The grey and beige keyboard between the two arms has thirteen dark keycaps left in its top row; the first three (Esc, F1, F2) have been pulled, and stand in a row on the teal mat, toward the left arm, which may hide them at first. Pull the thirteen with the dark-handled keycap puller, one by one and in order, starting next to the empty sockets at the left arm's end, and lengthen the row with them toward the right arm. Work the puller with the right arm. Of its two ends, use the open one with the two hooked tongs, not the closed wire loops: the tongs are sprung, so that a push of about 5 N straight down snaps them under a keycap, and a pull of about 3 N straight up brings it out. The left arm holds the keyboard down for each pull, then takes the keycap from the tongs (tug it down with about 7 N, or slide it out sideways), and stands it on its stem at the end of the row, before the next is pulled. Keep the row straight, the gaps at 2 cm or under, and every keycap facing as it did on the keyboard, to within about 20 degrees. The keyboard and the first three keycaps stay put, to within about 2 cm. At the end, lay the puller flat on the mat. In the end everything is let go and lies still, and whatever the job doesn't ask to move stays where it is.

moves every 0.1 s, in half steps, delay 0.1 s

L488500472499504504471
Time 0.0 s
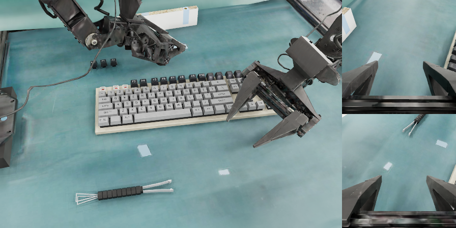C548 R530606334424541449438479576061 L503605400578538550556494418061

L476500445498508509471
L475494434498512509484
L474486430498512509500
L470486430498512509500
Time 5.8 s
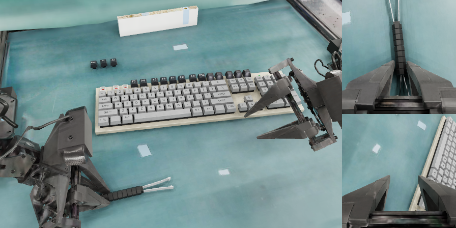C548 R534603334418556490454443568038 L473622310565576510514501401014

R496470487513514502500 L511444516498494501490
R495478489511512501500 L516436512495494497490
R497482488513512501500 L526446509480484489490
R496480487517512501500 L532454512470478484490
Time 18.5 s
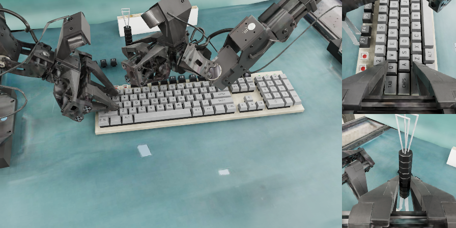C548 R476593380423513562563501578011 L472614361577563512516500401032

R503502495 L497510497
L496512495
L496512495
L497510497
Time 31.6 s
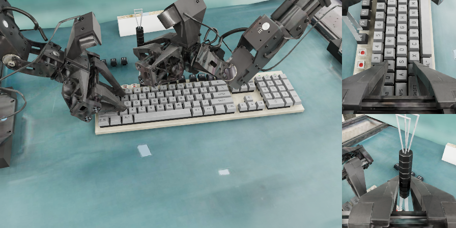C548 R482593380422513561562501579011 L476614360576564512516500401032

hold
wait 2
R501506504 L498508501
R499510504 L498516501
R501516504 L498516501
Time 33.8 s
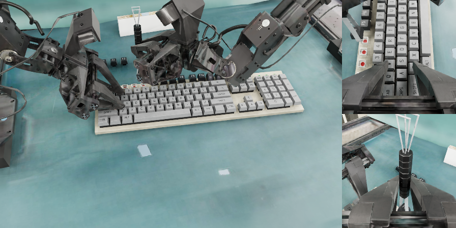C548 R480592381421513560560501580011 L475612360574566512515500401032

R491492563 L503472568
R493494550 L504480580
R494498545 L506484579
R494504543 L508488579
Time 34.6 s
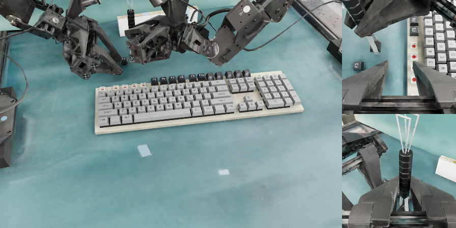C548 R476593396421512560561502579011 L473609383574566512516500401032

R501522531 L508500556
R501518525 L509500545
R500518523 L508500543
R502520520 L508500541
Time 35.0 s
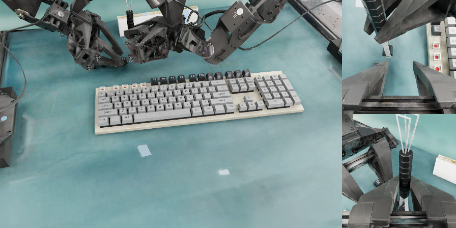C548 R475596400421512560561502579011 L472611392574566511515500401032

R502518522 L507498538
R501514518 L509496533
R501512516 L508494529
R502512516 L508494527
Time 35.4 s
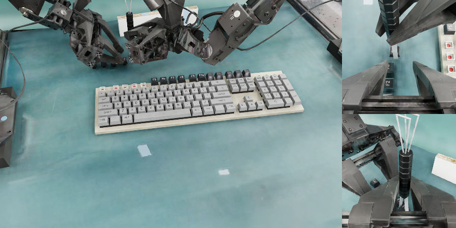C548 R474598402421512560561501579011 L472613396574566511515499401032

R502510516 L508492529
R501508516 L508492529
R502510514 L507492523
R502506514 L507490519
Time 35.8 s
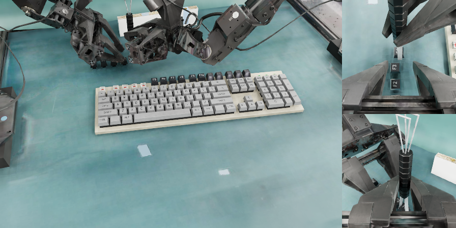C548 R474599403421513560561501580011 L472614399574566511515499401032

R503504510 L508488514
R503504510 L510488512
R503506510 L510488512
R503502510 L510488512
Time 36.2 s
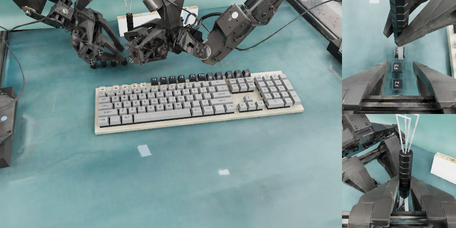C548 R474599403421513560561501579011 L472614400575566511515499401032

R502502508 L507490509
L504492505
L503494503
L503494503
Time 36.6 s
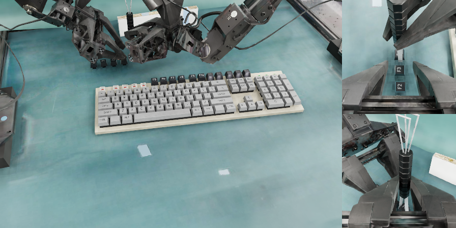C548 R474599404421513561561501579011 L473614401575565512515500401032

L502496501
L502496501
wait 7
L513512502
L526524505
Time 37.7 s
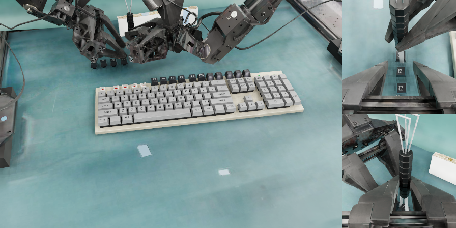C548 R474600404422513561561501579011 L473613401576564512516500401032

L530534502
L527536501
L515530502
L507522502
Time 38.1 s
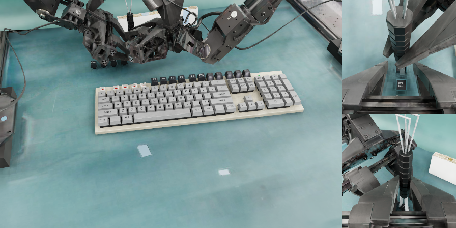C548 R474600404422513561561501579011 L479616402576564513516501401032

L502516499499500502495
L499514498499500504495
L497514497
L497512497
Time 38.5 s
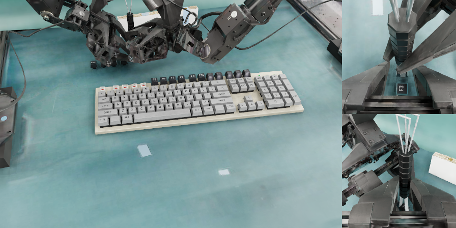C548 R474600404422513561561501579011 L480617403576564513517500401028

L495512497
L497510497
L497510497499502502481
L498506499499500502481
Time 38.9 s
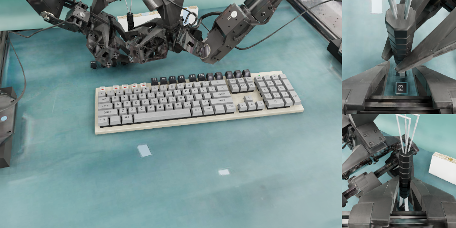C548 R474600404422513561561501579011 L479618402575565513517500401023

L498504499500500500491
L498502499500500500494
L498502499500500500494
L498502499498500501494
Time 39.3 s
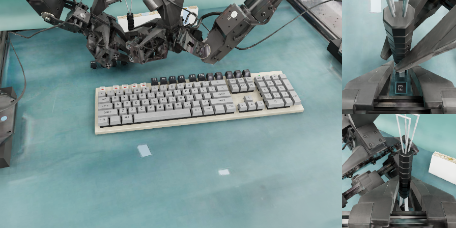C548 R475600404422513561561501579011 L479618402575565513516501401016

R500486500
R500472500 L498504499
R500460500 L498504501
R498446501 L498506501
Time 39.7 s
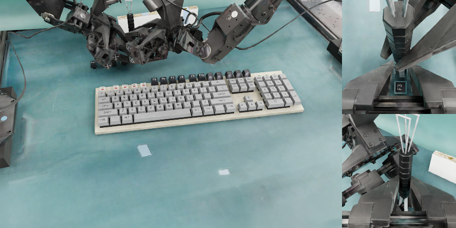C548 R475600404422515560561500579011 L479619402575565512516500401016

R500442500 L498510501
R501440502500500508490 L498514501
R518454503 L499508502
R531472506 L500506500
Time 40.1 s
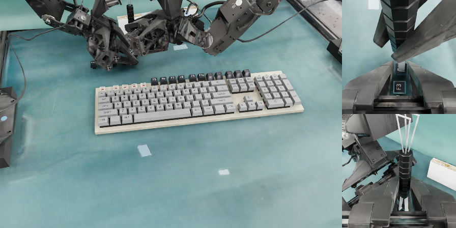C548 R475594404422514560561500579011 L479620402575565512516499401016

R526476503 L498508501
R515480502 L498508501
R510480499 L498508501501500502518
R512482497 L496508499501500502518
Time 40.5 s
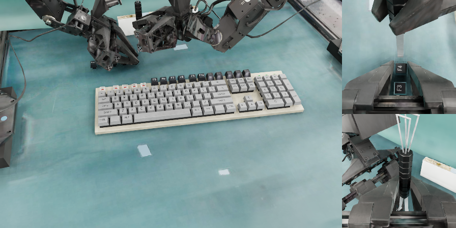C548 R480594405422514561561500579011 L480620402575564512516500401018

R511480495 L498504501501500502511
R510480493
R510482491 L498468499
R508482491 L495438495
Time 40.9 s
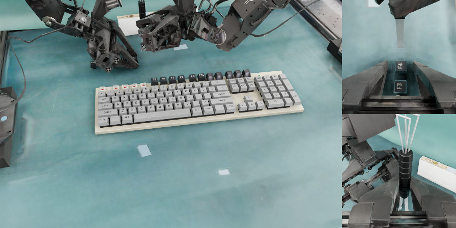C548 R482593406422514561562500579011 L479621402575566512516499401032

R505484495 L498430499
R503482482 L502450470
R506484471 L506468442
R507484465 L511476428
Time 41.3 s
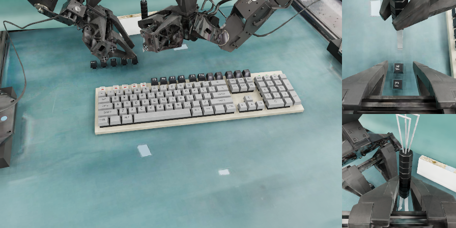C548 R483593404422514561562500579011 L478613399574566512517499401032

R507484460 L515482421
R509486460 L515486421
R509486458 L513490423
R509486458 L513490421
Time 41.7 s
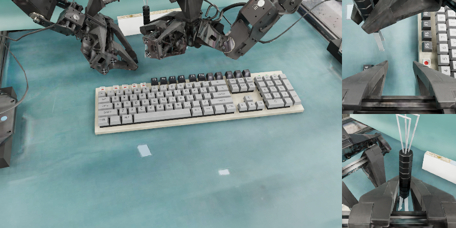C548 R484593398422514561561501579011 L481610386574566512516500401032

R506486457 L512492420501500498500
R507486459 L511494422
R505486459 L512498424
R504482462 L509502431
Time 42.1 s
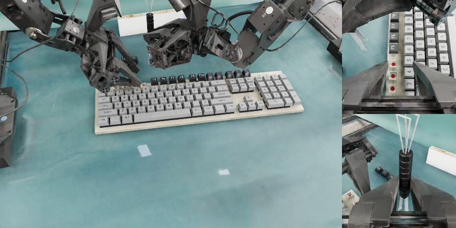C548 R486593391422514561561500579011 L483610372575565512515501401032

R500484465 L508504440
R499484469 L507504450
R496488480 L504502470
R497492476 L500506485
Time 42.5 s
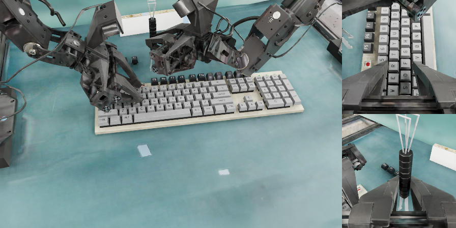C548 R488592386422514561561500579011 L485611362575565512515501401032

R499494475 L498510494
R500498471 L498514499
R499500473 L497514497
R497506482 L495516497
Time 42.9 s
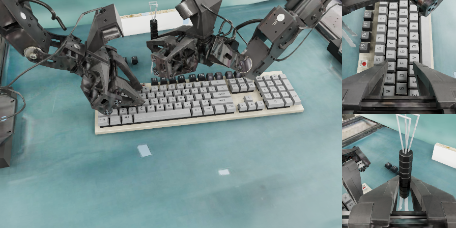C548 R488591383422513561562501579011 L485612362575564513516501401032

R495510489 L494518500
R494512493 L494520500
R495512495 L494518502
R494508493 L494514500
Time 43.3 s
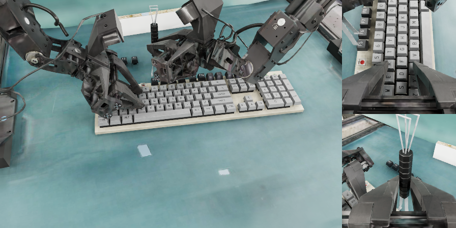C548 R489593382422513561562501579011 L485614362575564513516501401032

R494504493 L494508502
R494502493 L492508500
R495502495 L492508500
R494502493 L494506500
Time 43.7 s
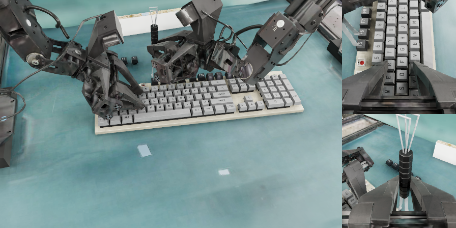C548 R488593382422513561562501579011 L485614362576564513516501401032

R495502495 L494506500
R498500494 L492508500
L494506502
L494506500
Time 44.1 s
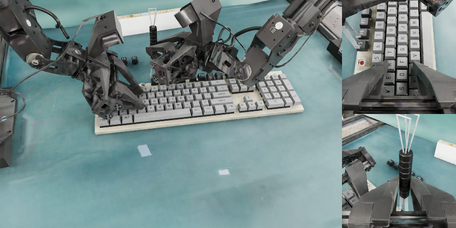C548 R488593382422513561561501579011 L485614362576564513516501401032

L494506502
L494506502
R500504500 L494508500
R500506500 L494508500
R500510500 L494508500
R499514498 L494508500
R499520498 L494508500
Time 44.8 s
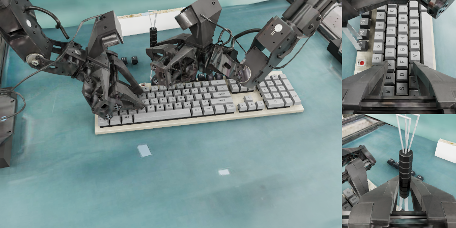C548 R488595381422513561561501579011 L485614362576563513516501401032

R499526498 L494508500
R499530498 L494506500
R502538499 L494508500
R502522499 L494508500
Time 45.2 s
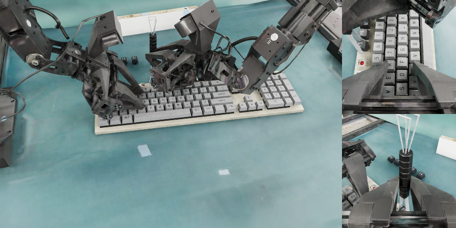C548 R488598381422512561561502579011 L485614362576563513516501401032

R502510499 L494508500
R502494499 L494508500
R502476499 L494508500
R502460499 L494506500
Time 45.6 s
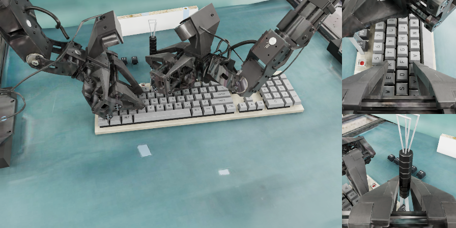C548 R488599381421512561561501579011 L485614362577563513516501401032

R502442501 L494506500
R500440508 L494496500
R500444515 L494484500
R497468532 L495464504
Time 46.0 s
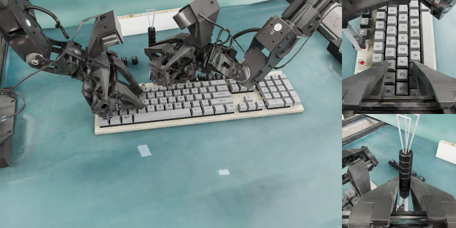C548 R487593381421513560561501579011 L485614362576564513516501401032

R494484552 L500444508
R491492565 L500452537
R491494565 L502466566
R494494552 L505476577
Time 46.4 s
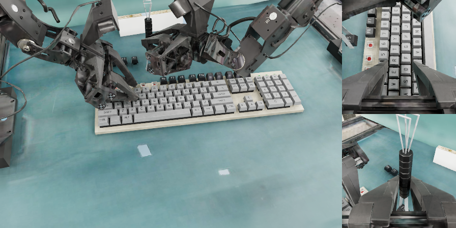C548 R485592387421513560561501579011 L482610365574567512516499401032

R496500543 L504480580503502495500
R496506543 L505486577503504497500
R496512545 L504488578
R497520547 L505496577
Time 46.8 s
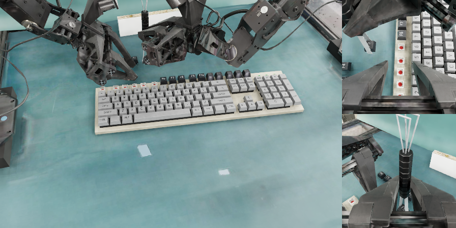C548 R483592394421512560561502580011 L481608379574566512517499401032

R500530544 L505500577
R501534539 L506502573
R504528530 L507498552
R503524526 L508500541
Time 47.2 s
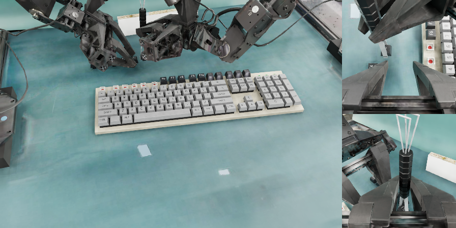C548 R482594400421511560561503579011 L479611391574567512516500401032

R505522524 L509498539
R504522522 L509498539
R504520522 L508496535
R504518520 L510494528
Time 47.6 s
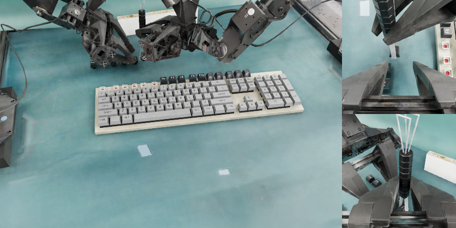C548 R481597402421512560560502580011 L479613396574567511516500401032

R503516518 L510492526
R504514515 L509494524
R502512516 L510492526
R503512518 L510492526
